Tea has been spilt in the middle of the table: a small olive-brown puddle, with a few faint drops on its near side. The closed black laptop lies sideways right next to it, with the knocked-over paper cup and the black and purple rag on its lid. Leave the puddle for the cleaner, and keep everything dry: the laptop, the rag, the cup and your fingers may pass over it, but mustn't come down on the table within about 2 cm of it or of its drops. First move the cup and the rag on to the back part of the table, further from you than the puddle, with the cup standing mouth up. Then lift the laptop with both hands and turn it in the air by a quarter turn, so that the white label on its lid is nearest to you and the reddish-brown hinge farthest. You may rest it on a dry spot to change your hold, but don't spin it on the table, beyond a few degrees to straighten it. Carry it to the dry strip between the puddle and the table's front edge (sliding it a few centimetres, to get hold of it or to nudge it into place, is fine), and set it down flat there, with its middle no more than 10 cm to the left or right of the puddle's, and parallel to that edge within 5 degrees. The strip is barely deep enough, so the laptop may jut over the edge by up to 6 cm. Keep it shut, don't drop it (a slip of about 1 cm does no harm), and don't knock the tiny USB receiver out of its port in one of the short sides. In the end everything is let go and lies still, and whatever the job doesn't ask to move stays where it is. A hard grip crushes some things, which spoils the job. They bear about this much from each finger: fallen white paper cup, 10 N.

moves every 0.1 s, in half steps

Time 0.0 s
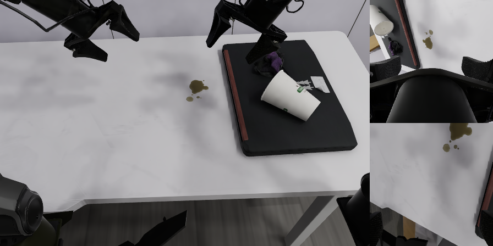C552 R521600375448585491584553511100 L464602383562577515421561513100

R514508501504494492500
R530514500511488487500
R554526501517476475500
R574534500522466465500
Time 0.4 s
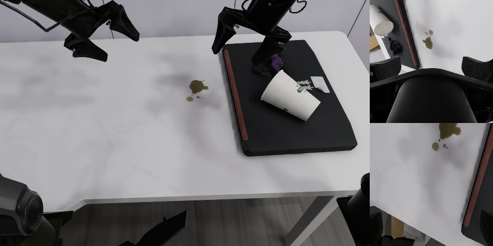C552 R526604374456590492588544519100 L464602383562577515421561513100

R588536503524458459500
R594536503525456457500
R594534503521454457500
R592532503517454457500
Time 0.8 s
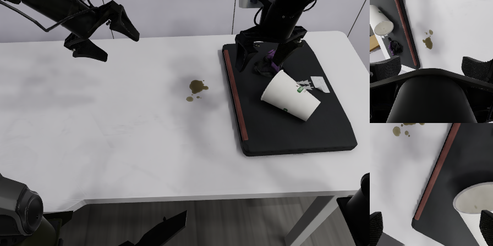C552 R540611375480598495587521544100 L464602383562577515421561513100

R590530503511452457500
R590532503507452456500
R584532501502452458500
R580534499498454458500
